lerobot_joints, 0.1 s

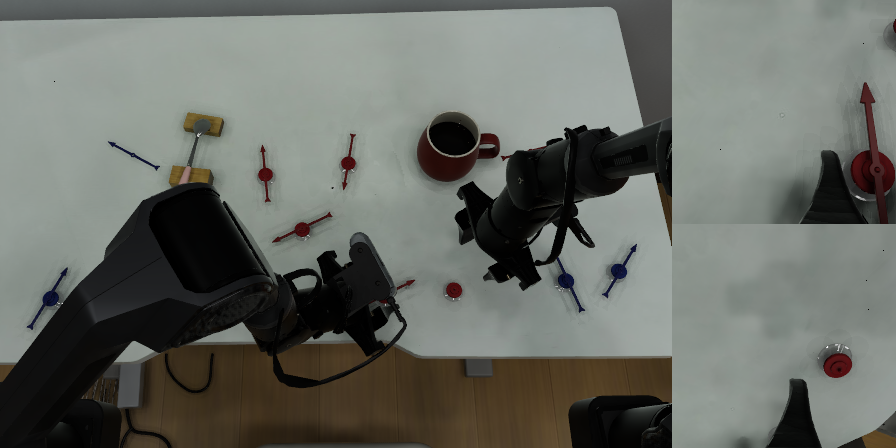R joints 20 119 -42 13 22 71, 239 -187 88, -6 8 -99, -88 -47 1, 51. L joints -58 144 -48 2 -43 3, 203 -57 30, 30 -63 -72, -90 -43 0, 42. Camera -1 5 855, 35 0 -94, -2 -100 -1
{"right_j1.pos": 19.6, "right_j2.pos": 119.1, "right_j3.pos": -42.3, "right_j4.pos": 12.9, "right_j5.pos": 21.6, "right_j6.pos": 71.3, "right_grip.pos": 52, "left_j1.pos": -58.2, "left_j2.pos": 144.4, "left_j3.pos": -48.1, "left_j4.pos": 2.4, "left_j5.pos": -42.5, "left_j6.pos": 3.3, "left_grip.pos": 42}

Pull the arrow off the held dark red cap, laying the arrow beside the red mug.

{"right_j1.pos": 19.6, "right_j2.pos": 119.1, "right_j3.pos": -42.3, "right_j4.pos": 12.9, "right_j5.pos": 21.6, "right_j6.pos": 71.3, "right_grip.pos": 53, "left_j1.pos": -58.4, "left_j2.pos": 146.5, "left_j3.pos": -50.7, "left_j4.pos": 2.0, "left_j5.pos": -41.1, "left_j6.pos": 3.1, "left_grip.pos": 42}
